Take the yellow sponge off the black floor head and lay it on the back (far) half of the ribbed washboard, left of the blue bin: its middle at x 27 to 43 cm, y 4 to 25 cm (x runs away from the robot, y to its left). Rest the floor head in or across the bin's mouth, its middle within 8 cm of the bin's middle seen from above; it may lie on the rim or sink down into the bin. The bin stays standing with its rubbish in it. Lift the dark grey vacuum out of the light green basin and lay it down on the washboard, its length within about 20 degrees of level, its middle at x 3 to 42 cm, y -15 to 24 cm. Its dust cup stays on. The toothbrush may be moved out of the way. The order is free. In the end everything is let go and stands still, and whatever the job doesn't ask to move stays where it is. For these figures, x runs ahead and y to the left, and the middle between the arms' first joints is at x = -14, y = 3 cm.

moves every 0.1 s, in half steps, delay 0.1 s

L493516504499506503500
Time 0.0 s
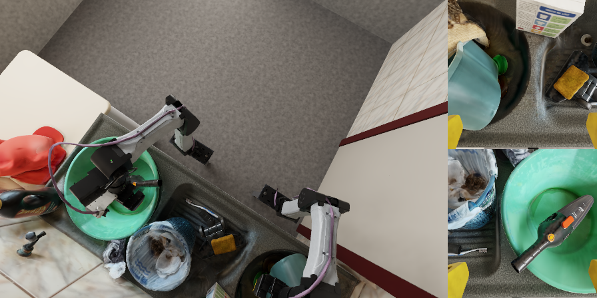C581 R416688240475587458415501553095 L539688163474589462414497552095

L488534510500512504500
L467574523499528510500
L452596533494542516500
L436614538491554523500
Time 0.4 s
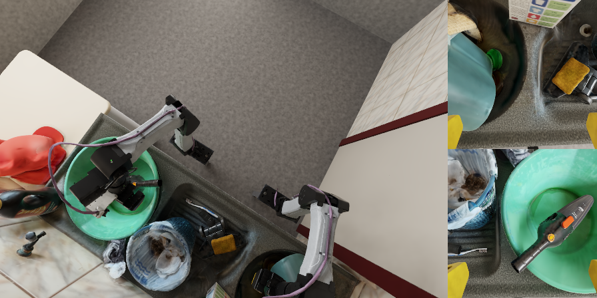C581 R416688240475587458415501553095 L537702167471591469419493558095

L424614534487560527500
L417614526484564531500
L413614524481564533500
L414606521481564533500
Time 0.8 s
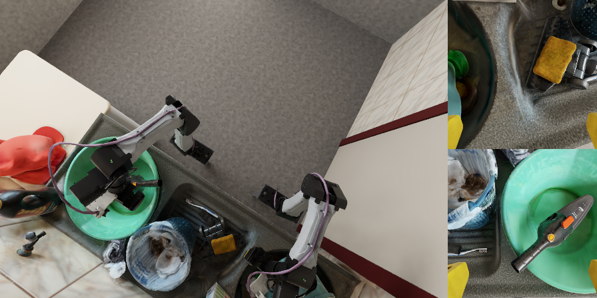C581 R416688240475587458415501553095 L530728176456588483438484577094

L416598520479562534500
L424576510481554533500
L433566509483546530500
L446536501484536527500
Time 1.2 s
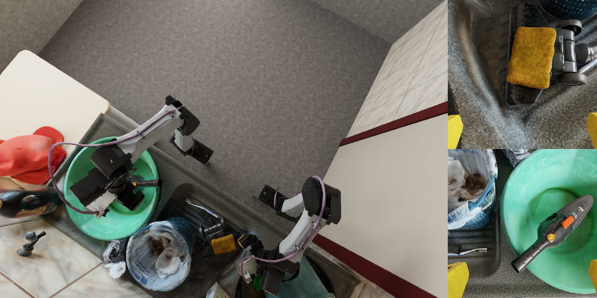C581 R416688240475587458415501553095 L522746181444583495462479590094

L457516499483528522500
L469498496487518517500
L476492499491512513500
L483492503496508509500
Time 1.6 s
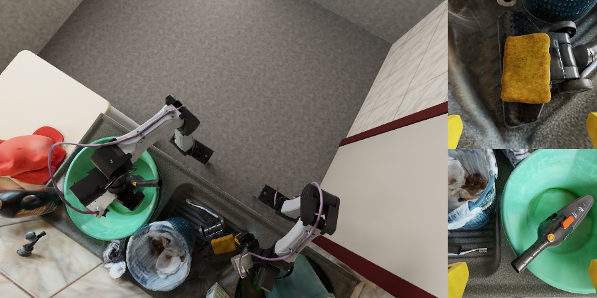C581 R416688240475587458415501553095 L518749180439579495471483594094

L488496507498508508500
L491498508500506507500
L492498510502506506500
L493496507502506506500
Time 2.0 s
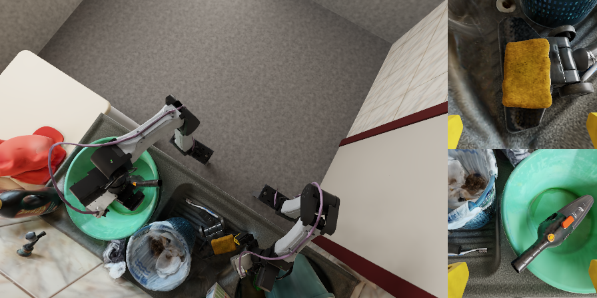C581 R416688240475587458415501553095 L517749181437577495472483595094

L494496506
L497498502
hold
hold
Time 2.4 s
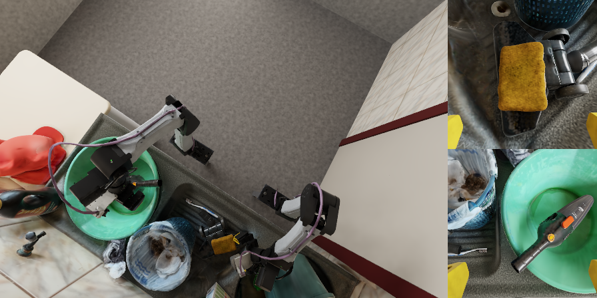C581 R416688240475587458415501553095 L516749181435576497475482595094

hold
hold
L493528500501498497495
L481558500501500497495
L479572501
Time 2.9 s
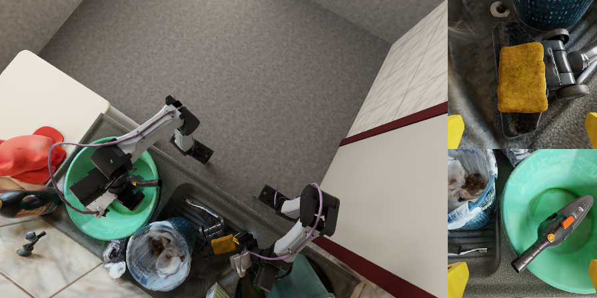C581 R416688240475587458415501553095 L515752182435576499477481595090

L477566493
L474548481493494500500
L472538475491492501500
L478532476491492501500
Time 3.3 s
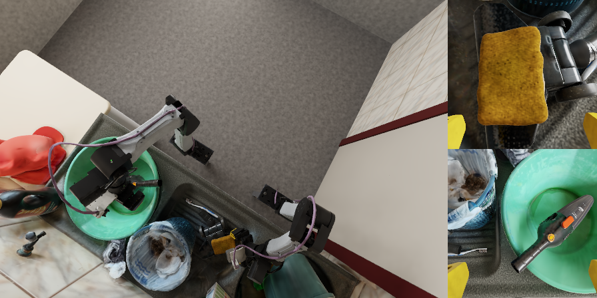C581 R416688240475587458415501553095 L512763184436577503479479595090

L484528479493492500500
L485522481493492500500
L488518484493492497500
L489518486495492496500
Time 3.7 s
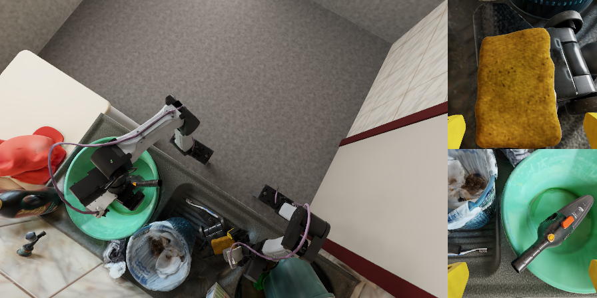C581 R416688240475587458415501553095 L509767183435576501478480596090

L491518486495494496500
L494520487498492497500
L493518488498492497500
L495512489498494497500
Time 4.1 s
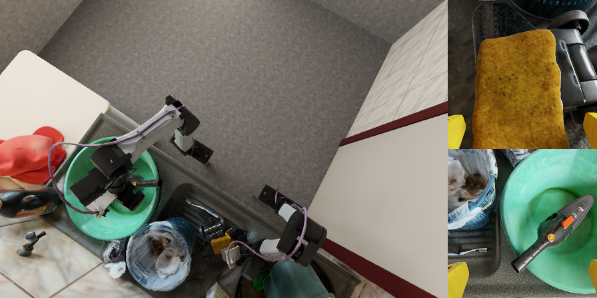C581 R416688240475587458415501553095 L507769182435576501478480596090

L499508491498494497500
L502506489498494497500
L504504491498494497500
L504506491498494497500
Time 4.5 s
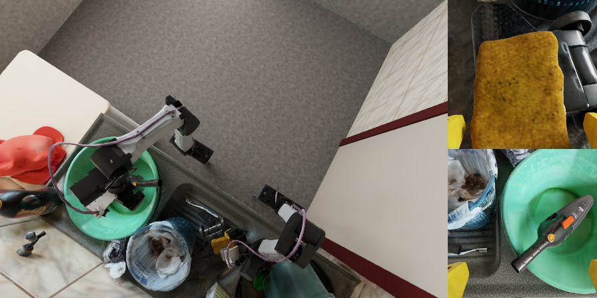C581 R416688240475587458415501553095 L506770182435576501478481596090

L505506492498494497500
L503506493500494496500
L503504498500496496500
L502502499
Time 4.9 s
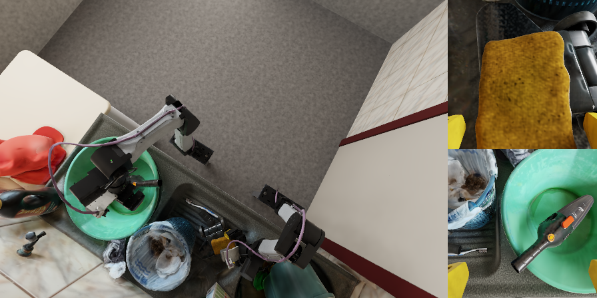C581 R416688240475587458415501553095 L507770181436577498476482595090

L501502502
hold
hold
L501500502500500500494
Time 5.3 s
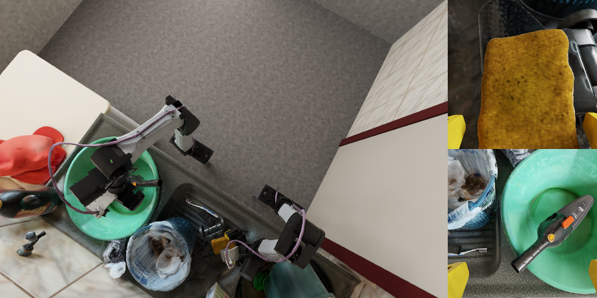C581 R416688240475587458415501553095 L507770181436577498475482595090

L501500502500500500494
L501500502500500500487
L500498500500500500487
L500498500500500500487
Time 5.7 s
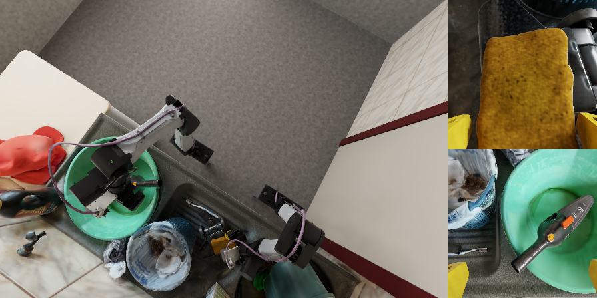C581 R416688240475587458415501553095 L507770181436577498475482595073

L500498500500500500487
L500498500500500500487
L500498500500500500487
L500498500500500500487
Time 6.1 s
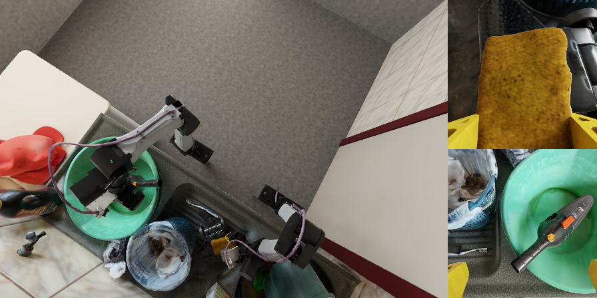C581 R416688240475587458415501553095 L507770181437577498475482595062

L500498500500500500494
L500498500500500500494
L500498500500500500494
L500498500500500500504
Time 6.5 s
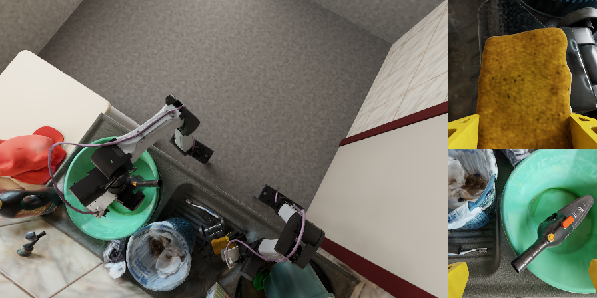C581 R416688240475587458415501553095 L507771181437577498475482595062

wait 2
R512512500 L502486499
R523524499 L506474501
R556556498 L516444499
R579574497500502500500 L524420497497498502500
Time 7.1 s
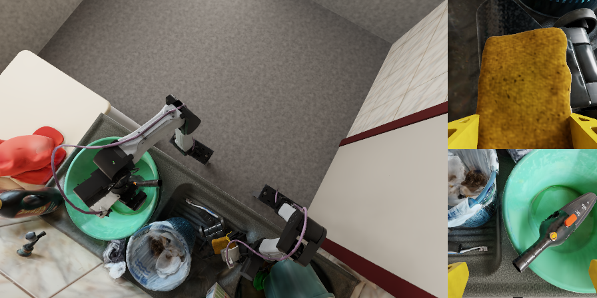C581 R420694240477589460415502552095 L508767183437578498475482595062

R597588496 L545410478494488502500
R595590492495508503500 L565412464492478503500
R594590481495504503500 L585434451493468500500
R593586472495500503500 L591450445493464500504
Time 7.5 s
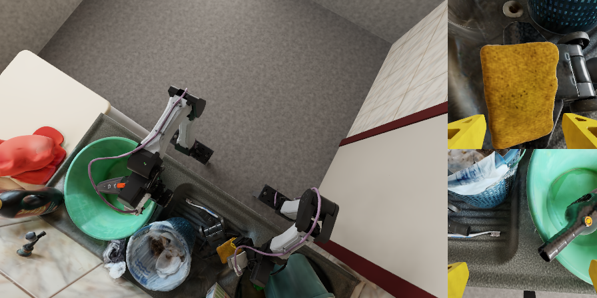C581 R440711240482590461411502545095 L517752176436575485463487592055

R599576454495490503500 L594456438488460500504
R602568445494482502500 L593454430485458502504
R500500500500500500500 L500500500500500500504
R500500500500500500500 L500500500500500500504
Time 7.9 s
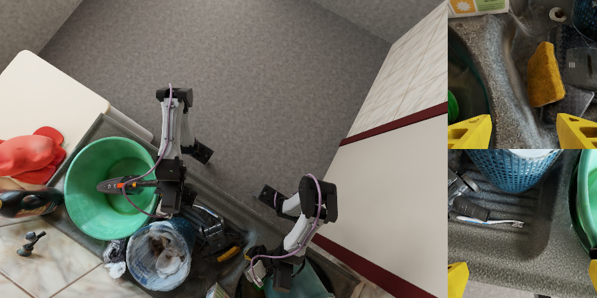C581 R457723236488591461405502532095 L530747168441574468444491582047

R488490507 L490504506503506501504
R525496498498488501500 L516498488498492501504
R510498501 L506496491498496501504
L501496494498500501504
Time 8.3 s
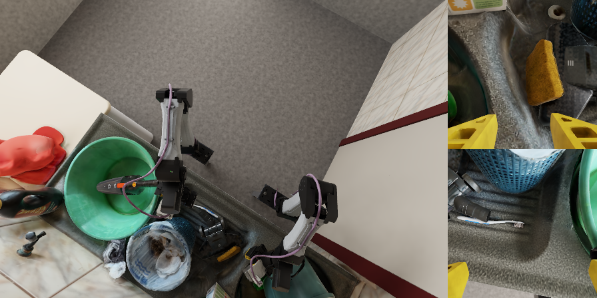C581 R455722236486591460406501534095 L528748170440575471447490584038

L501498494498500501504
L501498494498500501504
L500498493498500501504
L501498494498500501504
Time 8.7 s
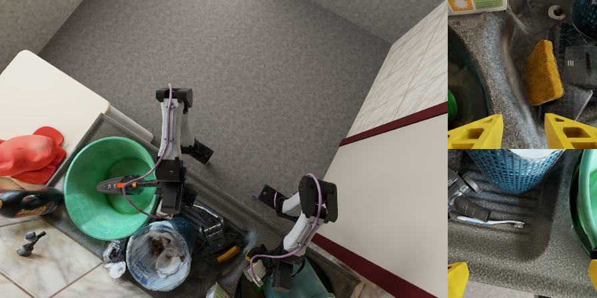C581 R455722236486591460406501534095 L528748170440575471446489584029

L500498496498500501504
L498498497498500501504
L498498497498500501504
L498498497498500501504
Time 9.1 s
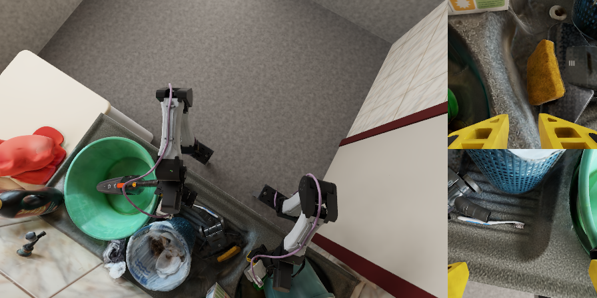C581 R455721236486590460406501534095 L529748170440575471446490583020

L498498497498500501504
L499500498498500501504
L497500499500500500504
L498502501500500500504
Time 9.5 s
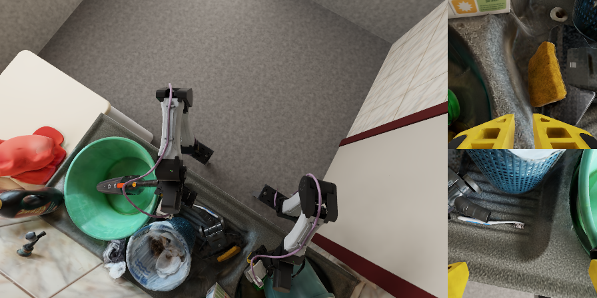C581 R455721236486590460406501534095 L528747169440574470446490584011

L499502503500500500504
L501502502500500500504
L499502503503500501504
L499502503503500501504
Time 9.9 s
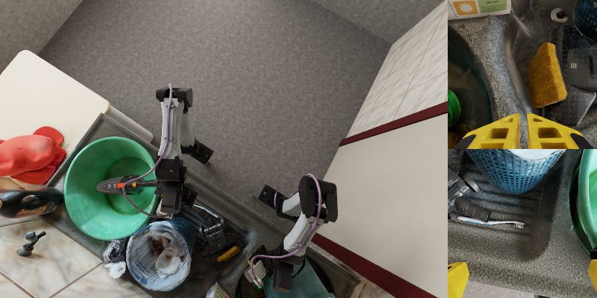C581 R455721236486591460406501534095 L528747169440574470446491584003

L499502503503500501504
L499502503503500501504
hold
L494506509497500495540
L488510515493500488540
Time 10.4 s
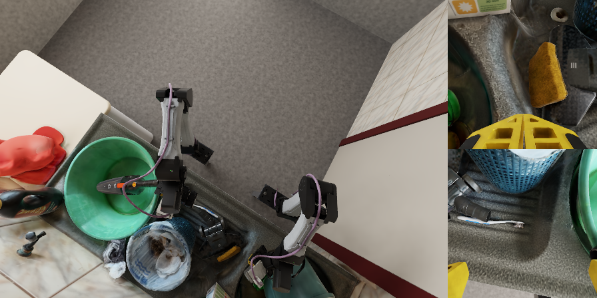C581 R455721236486591460406501534095 L528748169440574470446490584017

L472522527479498471526
L464530532465494456505
L462534529455490448500
L473532513450480447500
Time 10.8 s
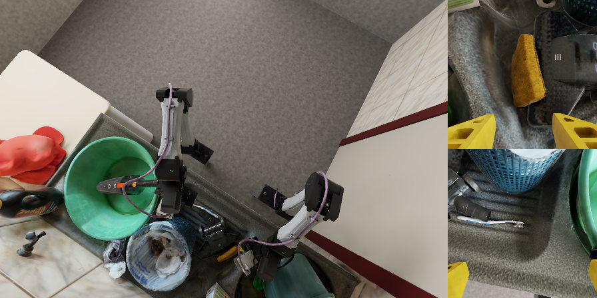C581 R455721236486591460406501534095 L519754181450581469456507589043

L486522492451472453500
L495516484454470461500
L505504473462472474500
L504490469467476485500
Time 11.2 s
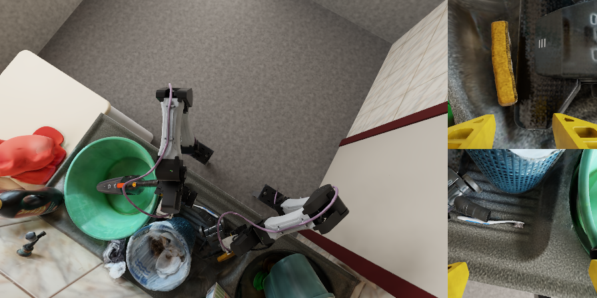C581 R455721236486591460406501534095 L515761186470584455460532586043

L500478467473480495500
L498474471478484499500
L496476474484488501500
L495478477487490501500
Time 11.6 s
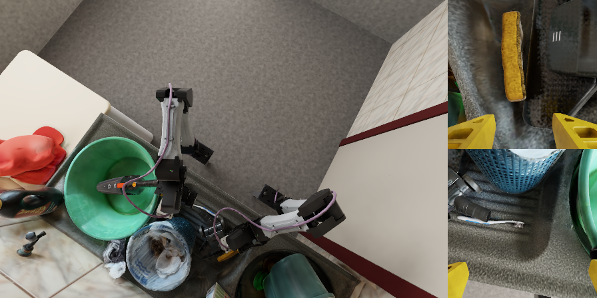C581 R455721236486591460406501534095 L516761184476582448456538581043

L496480479489492502500
L495482482489494502500
L496484486491496501500
L499490491494498502500
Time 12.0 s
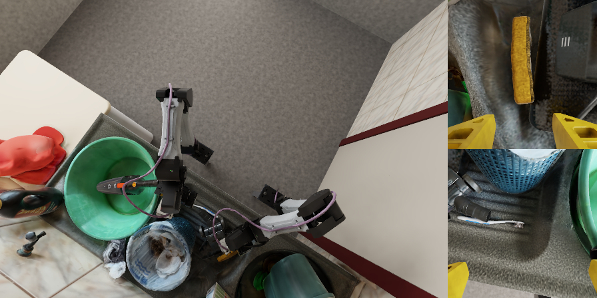C581 R455721236486591460406501534095 L515759182477580445454541579043

L500494496
hold
hold
hold
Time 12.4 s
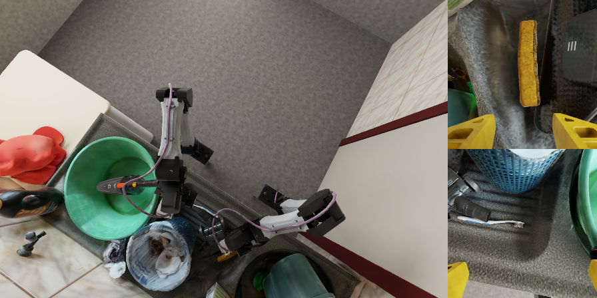C581 R455721236486591460406501534095 L515758181477579443453542578043

hold
L497520488502498499500
L492538477
L490550473504498500500
L493538481
L488528484
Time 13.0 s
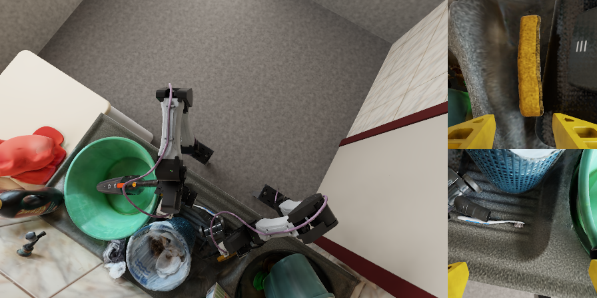C581 R455721236486591460406501534095 L515764178480580443452542577043

L487526487
L492534491
L496528498506504498500
L496524498504504500500
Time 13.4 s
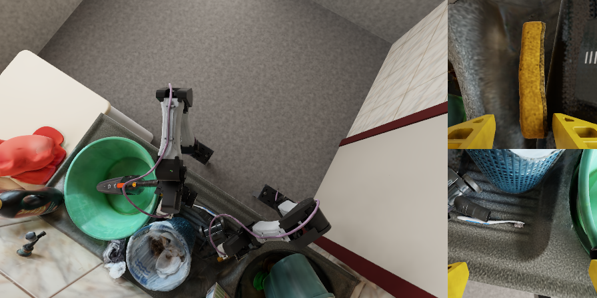C581 R455721236486591460406501534095 L513767176478579443451542576043

L498524497
L497526495504504500500
L498528497506504498500
L497526495506504498500
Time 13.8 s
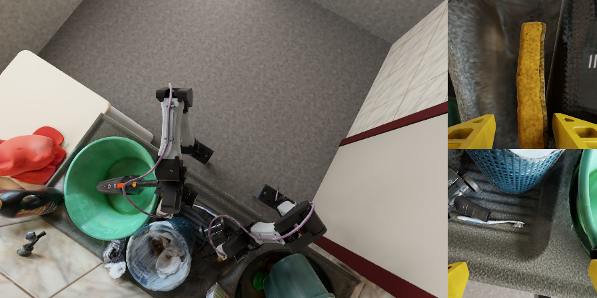C581 R455721236486591460406501534095 L512769174478579443451542576043

L496522498504504500500
L496516500
L496510500
L498510504
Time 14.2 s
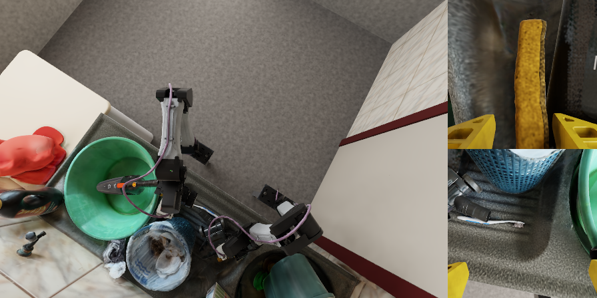C581 R455721236486591460406501534095 L512770173478579442450542576043

L500512504506504498500
L500514504505504497500
L502512503505502497500
L500508504
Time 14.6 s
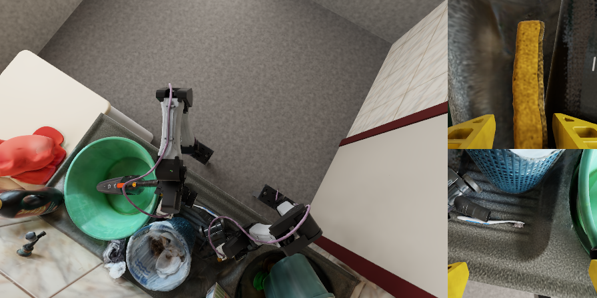C581 R455721236486591460406501534095 L512771174478580444452541577043

hold
hold
hold
hold
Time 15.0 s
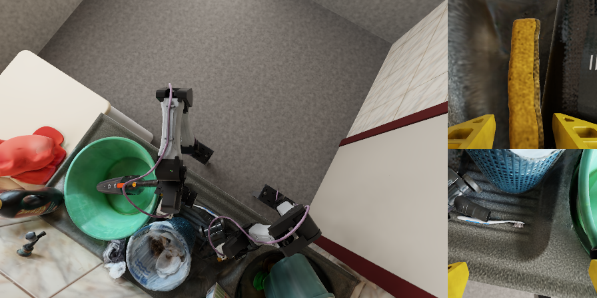C581 R455721236486591460406501534095 L512771174477580444452540578043

hold
L503502501500500500495
L503502501500500500495
L503502501500500500491
L503502501500500500491
L503502501500500500491
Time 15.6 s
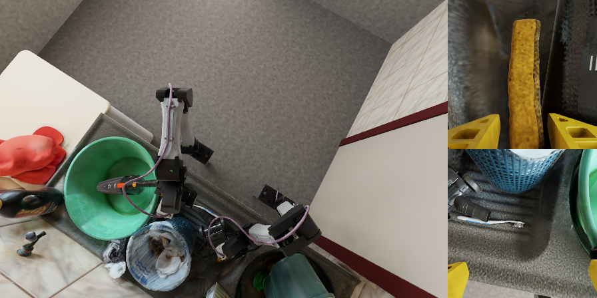C581 R455721236486591460406501534095 L512771174477580444452540578032

L503502501500500500491
L503500501500500500491
L503502501500500500491
L503500501500500500491
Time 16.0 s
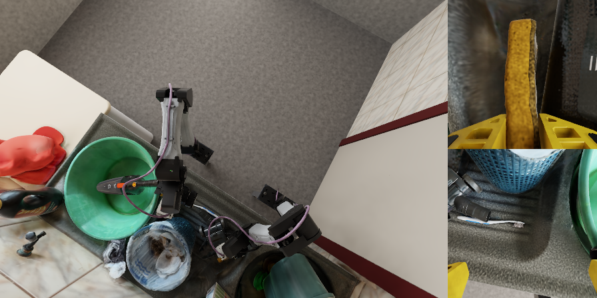C581 R455721236486591460406501534095 L512771174477580445452540578019

L503500501500500500491
L503500501500500500492
L501500502500500500493
L501500502500500500495
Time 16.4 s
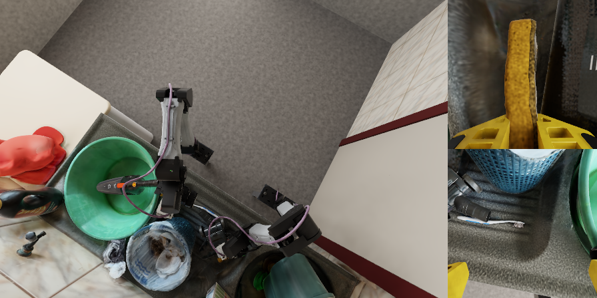C581 R455721236486591460406501534095 L512771174477580445452540578015

L501500502500500500495
L501500502500500500506
hold
hold
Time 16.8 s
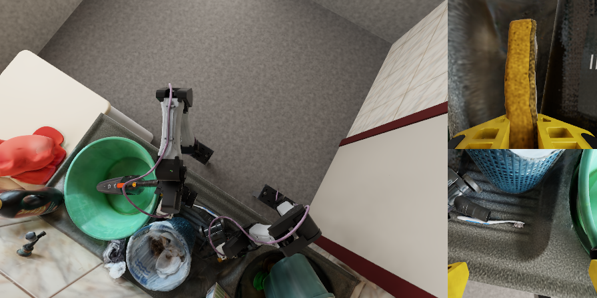C581 R455721236486591460406501534095 L512771174477580444452540578015

hold
R514506491500494500500 L502488499
R529512482500486500500 L504476500
R565528457502470499500 L514442496
R592540432502456499500 L520416490500502500500
R614550411499446498500 L538402474499516506500
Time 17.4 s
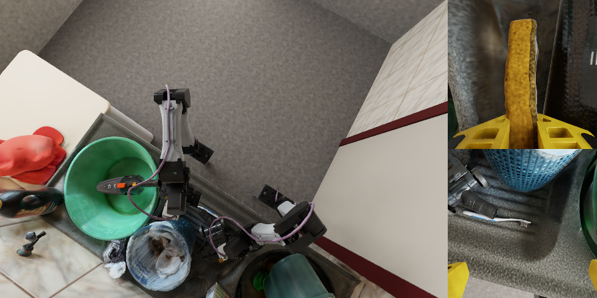C581 R463725233492592461402500521095 L514765174477579444451540577015

R623552403495440496500 L554404461498530511500
R621556395491440494500 L573424451497548514500
R616560389487440491500 L577444454496566517500
R602564384483446487500 L569460463497580518500
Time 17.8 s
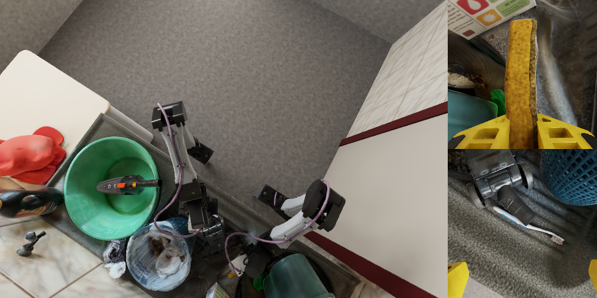C581 R480737220503593463400500493095 L529750161467574442452540578015

R589564380478452483500 L550460471496590524500
R573562380474458481500 L519446474489588528500
R562564385473464479500 L504440476486580530500
R550554400474470481500 L490450495487564525500
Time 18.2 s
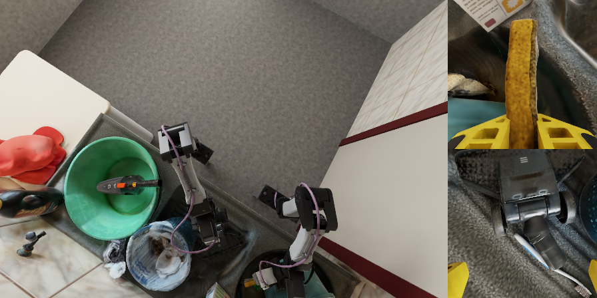C581 R490751206516591461404505473095 L543746152446571455473536589015

R540546413475474483500 L484462505492550521500
R534526434479480485500 L481474512495534518500
R527514450483484487500 L481480512497522514500
R521504466487488491500 L482482509499514513500
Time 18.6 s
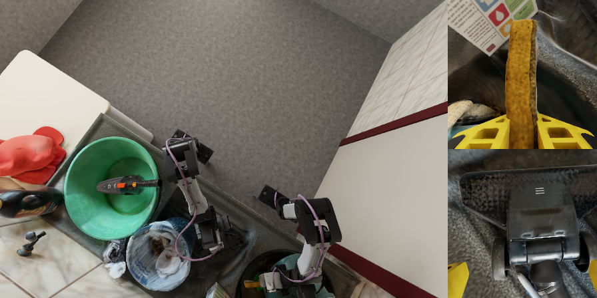C581 R494759197524587456407508465095 L543744152435566463487538592015

R516500476491490494500 L486482504499510510500
R511500484494492494500 L488484503501508509500
R510502486497494495500 L488484500501506509500
R510502489498494494500 L492486498500504507500
